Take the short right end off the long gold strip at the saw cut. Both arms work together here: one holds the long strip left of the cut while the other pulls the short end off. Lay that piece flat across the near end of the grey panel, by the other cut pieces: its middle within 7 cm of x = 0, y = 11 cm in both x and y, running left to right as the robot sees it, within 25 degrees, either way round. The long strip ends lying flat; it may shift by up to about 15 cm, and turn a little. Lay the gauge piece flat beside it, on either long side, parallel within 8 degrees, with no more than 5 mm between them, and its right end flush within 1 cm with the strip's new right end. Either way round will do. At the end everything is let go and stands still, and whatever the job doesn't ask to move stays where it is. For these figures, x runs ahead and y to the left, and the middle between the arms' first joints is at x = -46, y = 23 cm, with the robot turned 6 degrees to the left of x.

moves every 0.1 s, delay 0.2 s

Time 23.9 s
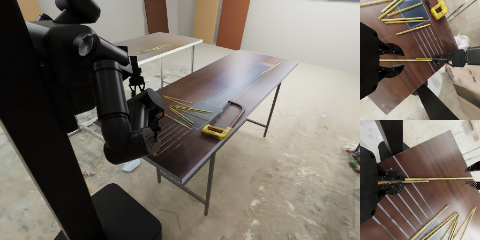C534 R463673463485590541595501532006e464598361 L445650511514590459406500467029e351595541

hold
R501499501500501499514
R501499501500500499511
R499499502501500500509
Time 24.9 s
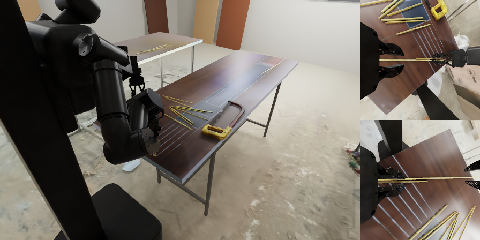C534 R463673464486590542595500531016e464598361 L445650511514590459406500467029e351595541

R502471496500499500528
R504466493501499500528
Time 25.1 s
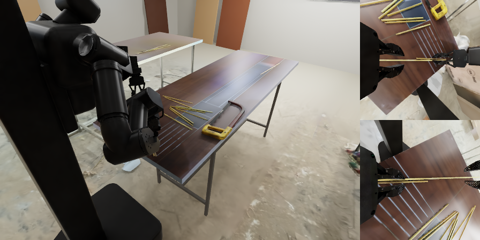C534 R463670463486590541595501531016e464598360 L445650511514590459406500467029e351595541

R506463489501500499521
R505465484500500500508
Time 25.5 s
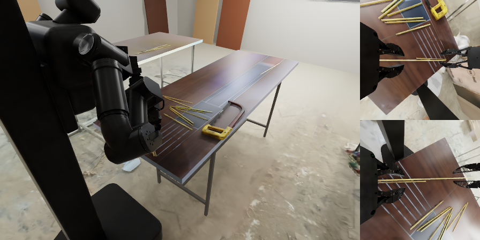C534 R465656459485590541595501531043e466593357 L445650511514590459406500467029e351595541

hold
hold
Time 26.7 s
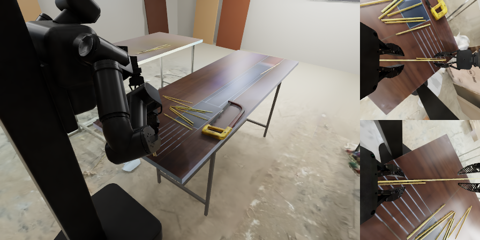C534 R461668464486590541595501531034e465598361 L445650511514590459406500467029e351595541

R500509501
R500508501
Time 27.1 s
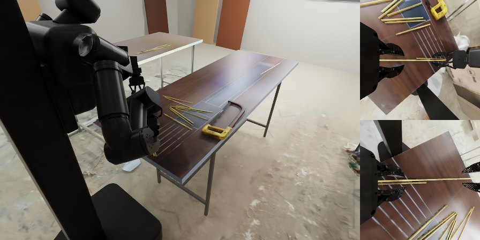C534 R461672464486590541595501531034e464599361 L445650511514590459406500467029e351595541

R501505501
R500502500500500499479
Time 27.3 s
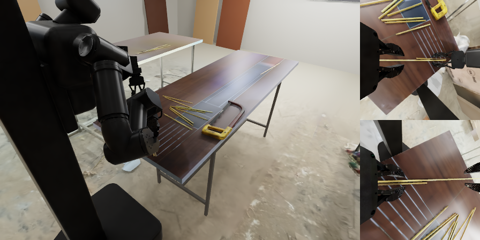C534 R461674464485590541595501532034e464599361 L445650511514590459406500467029e351595541

R499501500500500499479e494502500
R499500501500500500485
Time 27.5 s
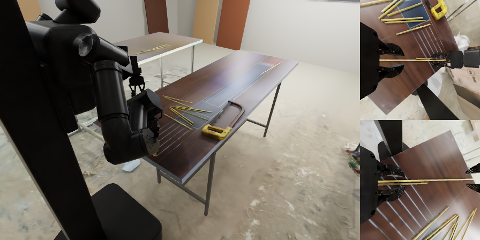C534 R461674464486590541595500532029e463599361 L445650511514590459406500467029e351595541

R498500501500500501494
hold
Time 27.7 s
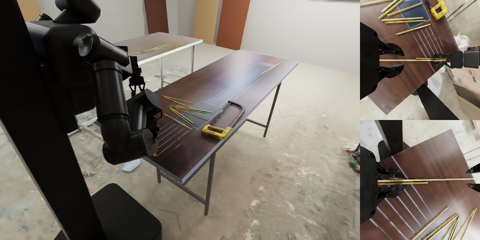C534 R461674464486590541595500532015e463600361 L445650511514590459406500467029e351595541

hold
hold
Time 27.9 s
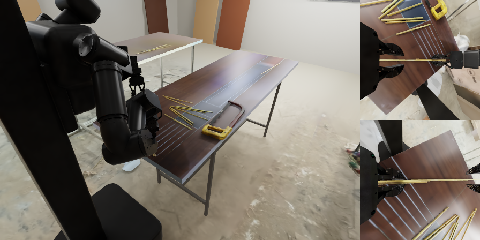C534 R461674464486590541595501532014e462600361 L445650511514590459406500467029e351595541

R500500500500500500512
R500500500500500500512
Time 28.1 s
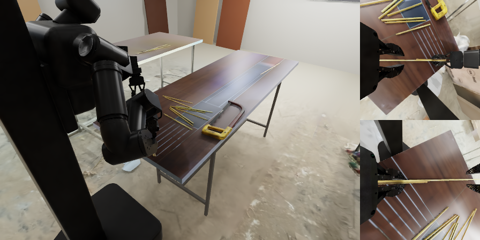C534 R461674464486590541595500532014e462600362 L445650511514590459406500467029e351595541

R500500500500500500510
hold
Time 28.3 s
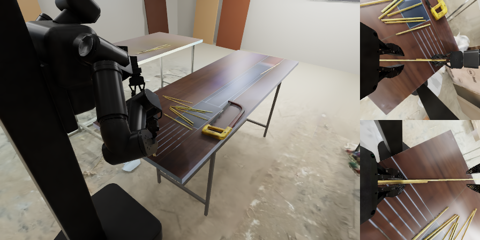C534 R461674464486590541595500532022e462600362 L445650511514590459406500467029e351595541

hold
hold
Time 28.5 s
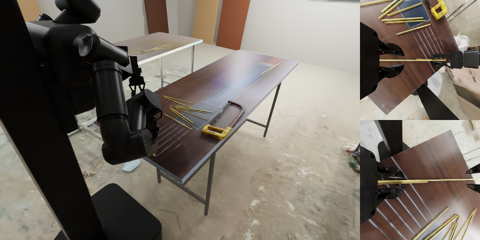C534 R461674464486590541595500532026e462600362 L445650511514590459406500467029e351595541

hold
hold
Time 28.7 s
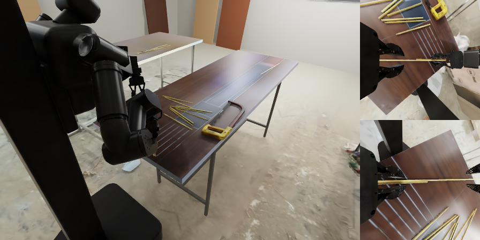C534 R461674464486590541595500532026e462600362 L445650511514590459406500467029e351595541

R500491500
R500482499
R503471497501500499518
R505466493501500499518
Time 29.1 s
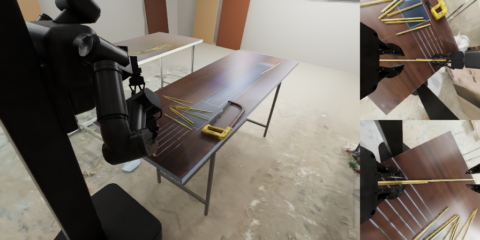C534 R461671464485590540595501532026e463599361 L445650511514590459406500467029e351595541

R505464488501500500514
R505464484501500500506
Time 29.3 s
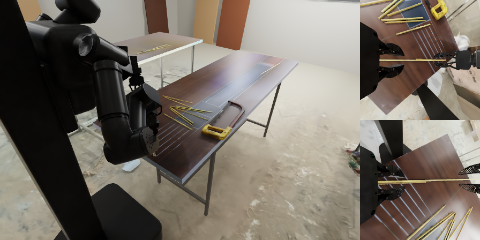C534 R462664462486590541595501532039e464598360 L445650511514590459406500467029e351595541

R504479489
R502493496
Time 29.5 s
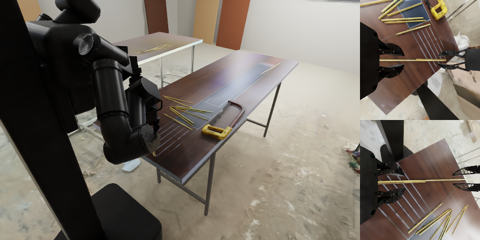C534 R463657460485590542595501532043e465595358 L445650511514590459406500467029e351595541

hold
hold
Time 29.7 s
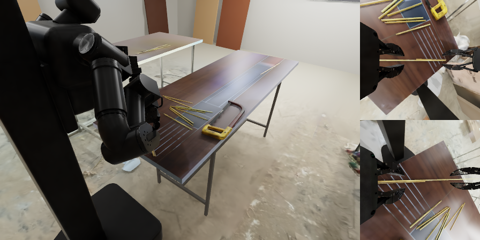C534 R463655459486590542595500532044e465593356 L445650511514590459406500467029e351595541

hold
hold
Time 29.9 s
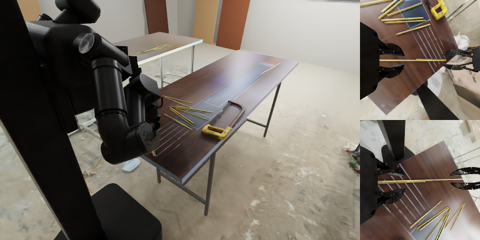C534 R463655459486590542595500532044e465593356 L445650511514590459406500467029e351595541

hold
hold
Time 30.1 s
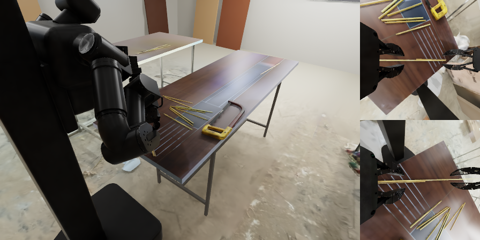C534 R463655459486590542595500532044e465593356 L445650511514590459406500467029e351595541

hold
hold
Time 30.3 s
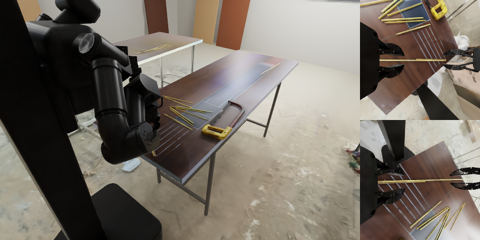C534 R463655459486590542595500532044e465593356 L445650511514590459406500467029e351595541

hold
hold
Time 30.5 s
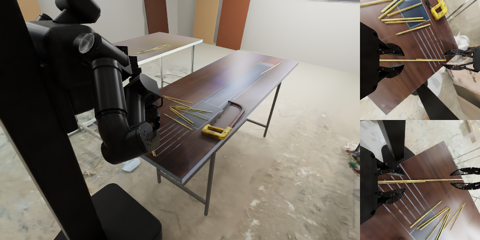C534 R463655459486590542595500532044e465593356 L445650511514590459406500467029e351595541

hold
hold
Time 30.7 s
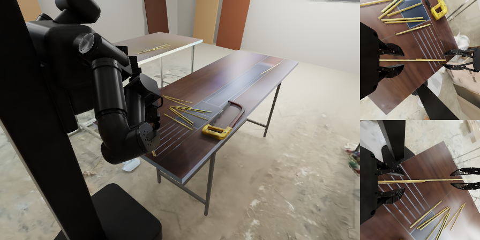C534 R463655459486590542595500532044e465593356 L445650511514590459406500467029e351595541

hold
hold
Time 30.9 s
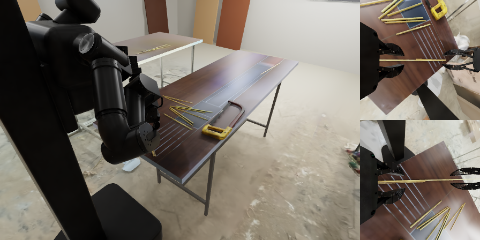C534 R463655459486590542595500532044e465593356 L445650511514590459406500467029e351595541

done
